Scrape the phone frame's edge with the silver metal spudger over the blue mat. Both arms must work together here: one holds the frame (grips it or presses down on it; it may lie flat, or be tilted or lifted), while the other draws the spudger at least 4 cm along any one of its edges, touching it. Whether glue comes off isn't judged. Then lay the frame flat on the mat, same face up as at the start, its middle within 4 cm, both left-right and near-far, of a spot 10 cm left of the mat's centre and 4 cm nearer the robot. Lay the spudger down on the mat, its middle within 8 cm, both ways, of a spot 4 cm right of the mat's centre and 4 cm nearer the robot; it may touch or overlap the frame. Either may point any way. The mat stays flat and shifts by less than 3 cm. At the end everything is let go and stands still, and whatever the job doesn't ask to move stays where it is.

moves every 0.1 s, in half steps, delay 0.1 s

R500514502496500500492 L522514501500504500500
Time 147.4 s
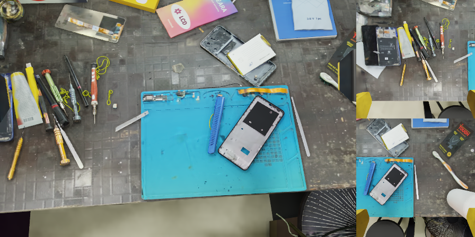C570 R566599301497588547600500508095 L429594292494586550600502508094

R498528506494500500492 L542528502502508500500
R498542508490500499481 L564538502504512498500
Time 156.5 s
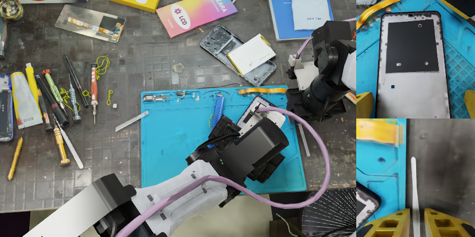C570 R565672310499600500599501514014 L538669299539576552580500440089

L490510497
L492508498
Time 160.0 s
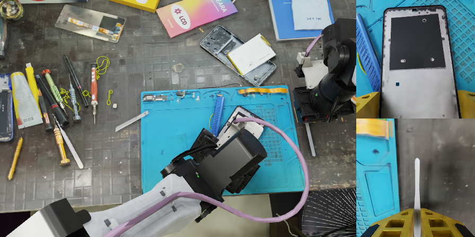C570 R567667309500600504600500508006 L524667292533580550582502443073

R461456478516528507495 L450456491509494490490
R455458485520532507495 L448454491509494488490
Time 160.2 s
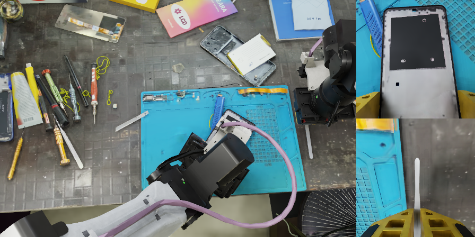C570 R563665305499600505600501502006 L517667289532580551583502444073

R454458491526536507495 L446458491509494488490
R458462494524532507495 L450462491509496488490
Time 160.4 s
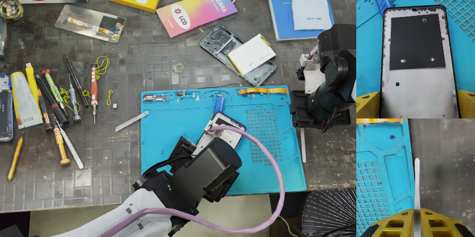C570 R560664304499600508600501495006 L511666287530580551584502446073

R452462493528536508495 L462462494511496489490
R448464495530540508495 L472466496511498489490
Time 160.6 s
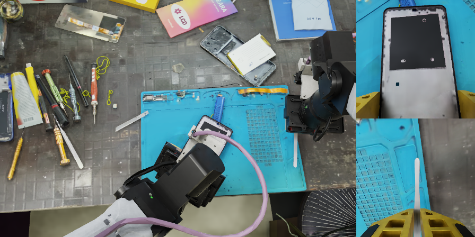C570 R557662302499599512599503488006 L506666286530580552585502448073

R441466489532544508495 L488468501509500488490
R438466493534548508495 L501466510511502489490
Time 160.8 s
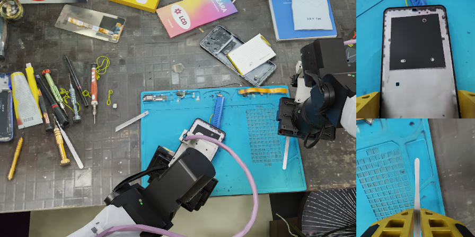C570 R552662299498599516598505480006 L503666284529580552586502449073

R442468499536552508495 L515464515511504489490
R444472503538554508495 L517464513511504489490
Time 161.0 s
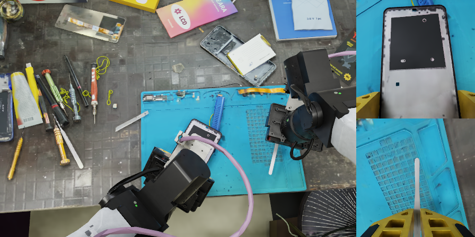C570 R546661297499598522596507472006 L503666284529580552586502449073

R444474507538556508495 L517464513511504489490
R445474511538558508495 L515464513509502488490
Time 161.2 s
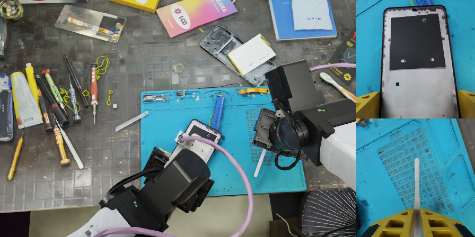C570 R541661296501596527592510463006 L503666284530580553586502449073

R449474521534548508495 L513468513509502490490
R457474526528538506495 L509478511506502494490
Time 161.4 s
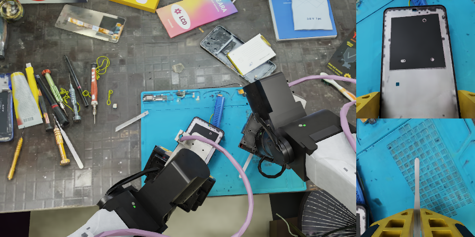C570 R536661295503595532588513454006 L504663285532578554586501448073

R476476527522528505495 L508488506
R478478527518520503495 L506494504
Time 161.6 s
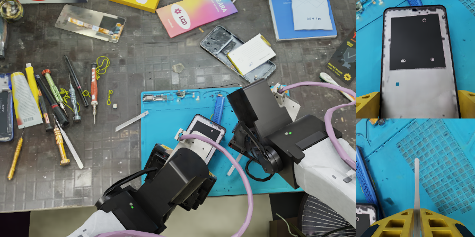C570 R533661296504594535585515449006 L504663285533577555585501448073

R476474531516514503495 L504494504
R470472532516508501495 L504496504
